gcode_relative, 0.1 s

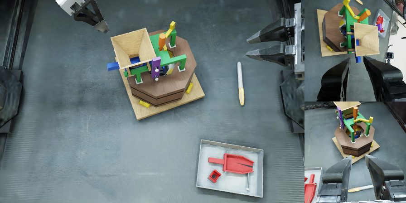R 43 -214 236, 15 86 -49, 98 -18 -1, 25. L 95 102 243, -25 -61 -75, -83 -26 49, 24. Camera -247 -8 722, 33 1 -94, 0 -100 0

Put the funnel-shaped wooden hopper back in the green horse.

T1 G91 G1 X0.0 Y0.0 Z0.0 A0.0 B0.0 C0.0 S26.1
T2 G91 G1 X-1.0 Y4.2 Z1.4 A0.0 B0.0 C0.0 S24.7
